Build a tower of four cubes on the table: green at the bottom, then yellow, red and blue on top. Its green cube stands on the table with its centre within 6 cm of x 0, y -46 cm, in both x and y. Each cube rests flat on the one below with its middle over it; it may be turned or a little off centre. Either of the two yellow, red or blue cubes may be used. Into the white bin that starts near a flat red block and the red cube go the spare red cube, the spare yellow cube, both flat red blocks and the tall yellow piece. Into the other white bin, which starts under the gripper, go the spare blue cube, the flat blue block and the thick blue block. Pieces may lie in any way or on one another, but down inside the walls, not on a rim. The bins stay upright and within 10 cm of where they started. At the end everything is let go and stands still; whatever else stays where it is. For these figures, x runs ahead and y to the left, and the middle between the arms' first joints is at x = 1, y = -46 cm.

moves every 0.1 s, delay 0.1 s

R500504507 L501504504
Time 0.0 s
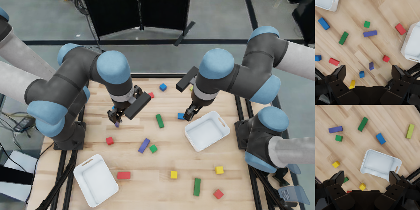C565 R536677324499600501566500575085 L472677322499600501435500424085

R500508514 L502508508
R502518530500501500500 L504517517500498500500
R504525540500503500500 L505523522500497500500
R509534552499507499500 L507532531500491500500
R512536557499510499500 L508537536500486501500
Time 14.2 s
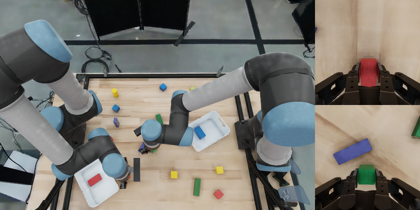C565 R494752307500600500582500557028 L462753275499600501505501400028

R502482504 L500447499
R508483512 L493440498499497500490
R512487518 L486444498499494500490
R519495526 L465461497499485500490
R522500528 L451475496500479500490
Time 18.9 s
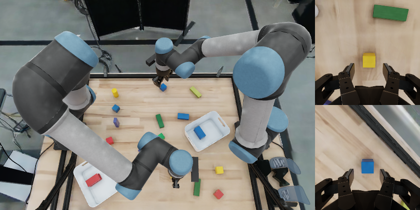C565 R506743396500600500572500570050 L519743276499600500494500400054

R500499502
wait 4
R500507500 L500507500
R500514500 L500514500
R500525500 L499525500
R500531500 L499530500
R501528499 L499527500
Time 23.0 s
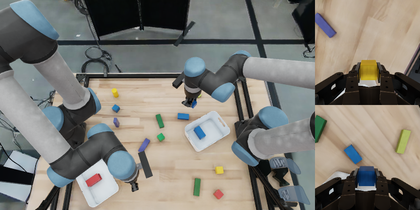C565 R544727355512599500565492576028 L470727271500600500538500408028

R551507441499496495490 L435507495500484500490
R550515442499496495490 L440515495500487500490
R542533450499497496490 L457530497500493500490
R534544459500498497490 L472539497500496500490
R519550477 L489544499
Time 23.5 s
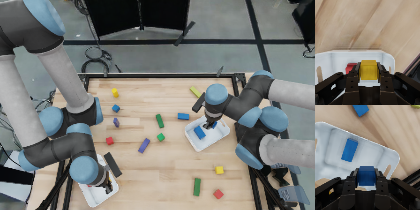C565 R566734331518598499560489579028 L445733268500600500557500418028

R510547488 L495541500
R503535497 L499531501
R502526497 L499522501
R501512499500499499516 L500511500500500500516
R501507499499499499516 L500507500500500501516
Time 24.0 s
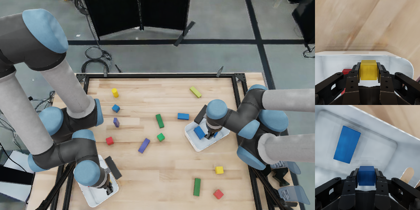C565 R570750326519598500560488579028 L443748268500600499557499418028

R501501499500500499516 L500502500500500501516
R500501499500500500508 L500502501501500500511
hold
hold
hold
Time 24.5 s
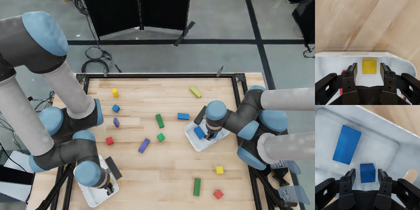C565 R570751326520598500559488580044 L443749268500600500557500418044

hold
R500492500 L500492500
R500484500 L500485500
R500466501 L500469501
R500455501 L500460503
R499453492500497501500 L501459517498502502500
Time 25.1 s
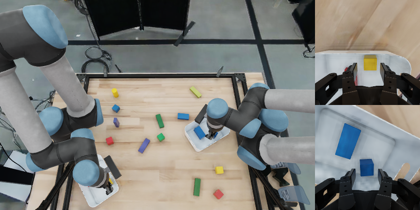C565 R570742326520598500559488580044 L443740268500600500557501418044

R499460483499494502500 L502467531498504504500
R500475464497485505509 L503481550497507507510
R501485452497478507509 L502489558496508508510
R502497442497471509508 L502498563495509509509
R502502442497470509500 L502502562496509508500
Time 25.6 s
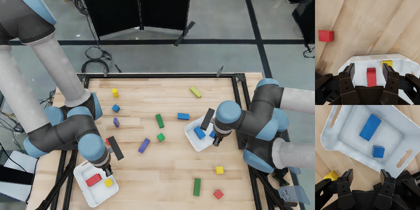C565 R571731313514599500543494590052 L443731286491600496550501413053

R502508443497471509500 L502507560496509508500
R502511443498471508500 L501509559496508508500
R503518449499476506500 L499516552496506506500
R503523454500480505500 L497523546497505505500
R503526471500490503500 L495526528499503502500
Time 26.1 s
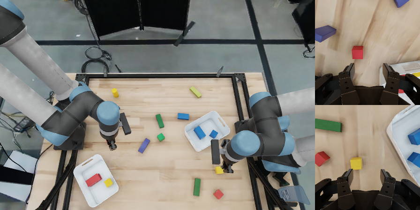C565 R572735288502600500501500600052 L443735312479597492539500408053

R502525482500495501500 L494524515
R502515495 L496514504
R501507497 L498507502
hold
hold
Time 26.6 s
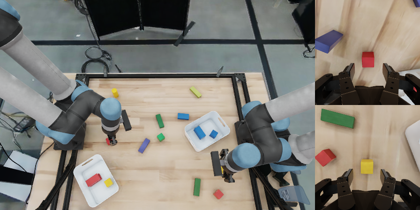C565 R573743282500600500494500600052 L441742318478597491537500407053

hold
hold
R501508500 L498507500
R501515500500501500500 L496514500500499500500
R501525500 L494525499
R500530500 L493529498
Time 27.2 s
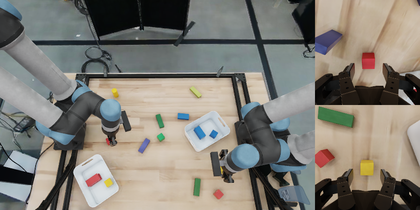C565 R573746282500600500495500600052 L440746318478597491538500407053

R500527500 L494526497
R500520500 L495519498
R500509500500501500460 L497509499500500501460
R501503501500501500460 L498503499500500501460
R501498500500500500460 L500498499500500500460
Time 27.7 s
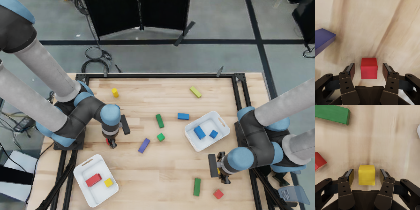C565 R573755282500600500496500600042 L438754317478597491538500407045

R501498500500500500466 L501497499499500500463
R500496500500500500472 L502495500499500500472
R499494501500500500472 L502494500500500500472
R499495500500500500472 L502495500500500500472
R499497500 L501497499
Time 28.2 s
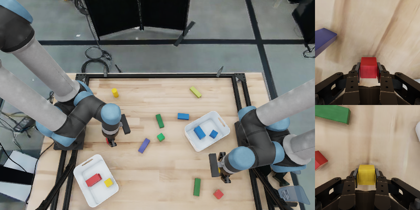C565 R573754282500600500496500600028 L438753317477597491538500407028

hold
R498499500
R498499500
R498499500
hold
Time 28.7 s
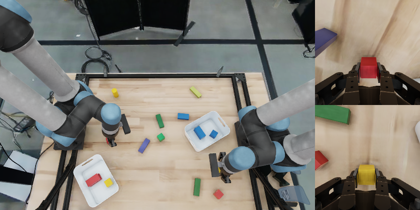C565 R573753282500600500496500600028 L439753317477597491538500407028

hold
hold
R499491500 L502492500
R499481500 L504484501
R494461503500499501490 L508466499500498499490
R490448507500498500490 L510455497500496499490
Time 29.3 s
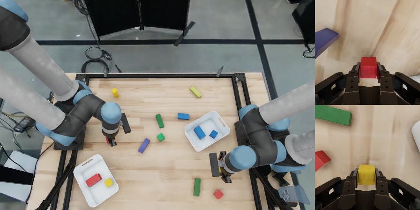C565 R573747282500600500496500600028 L440747317477597491538500408028

R472444517500493501490 L508449483501487498490
R459451526500489500490 L505452471501480498490
R444467535500485500490 L498464454501473498490
R439478539500484500490 L495474446501472498490
R434492541500483500490 L490488439501470499490
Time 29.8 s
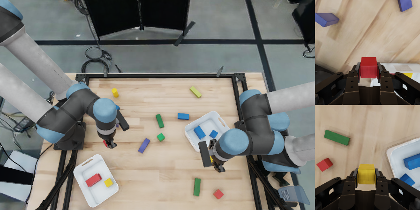C565 R554728293500600500479500598028 L441728303483598486564500424028

R433498542500482500490 L488494439500470499490
R433503542500482500490 L487500439499470500490
R433503542500482500490 L487503439499470500490
R433506542500483500490 L487511439499470501490
R433509542500484500490 L486518439499470501490
